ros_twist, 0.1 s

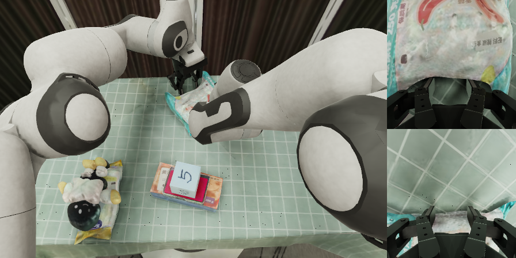R 588 -39 24, 22 17 -96, -59 80 1, 50. L 708 52 23, -17 -12 -98, -59 80 1, 50. Camera 133 -2 756, 48 3 -88, 6 -100 0

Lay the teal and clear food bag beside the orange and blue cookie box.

right_twist: {linear: {x: 0.004, y: 0.004, z: 0.008}, angular: {x: 0.00, y: 0.00, z: 0.00}}
right_gripper: {position: 0.050}
left_twist: {linear: {x: -0.005, y: -0.001, z: 0.005}, angular: {x: 0.00, y: 0.00, z: 0.00}}
left_gripper: {position: 0.050}
